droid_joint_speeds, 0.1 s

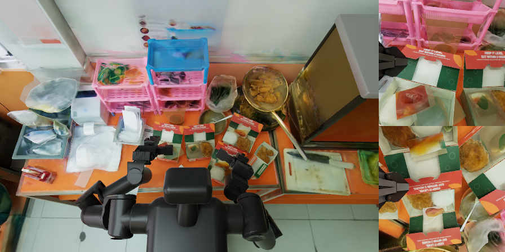R joints 17 -24 20 -145 104 61 96, 322 -268 137, 54 -13 -83, 70 -48 53, 0. L joints -7 47 -42 -142 -60 59 -59, 421 173 150, 70 -17 -69, -71 -8 -70, 0. Camera -33 -9 1300, 42 0 -91, 1 -100 0

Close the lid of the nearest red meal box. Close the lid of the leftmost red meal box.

[-0.02, 0.07, 0.13, 0.09, 0.19, -0.07, 0.00, 1.00, -0.20, -0.13, -0.24, 0.19, -0.29, -0.01, -0.18, 1.00]
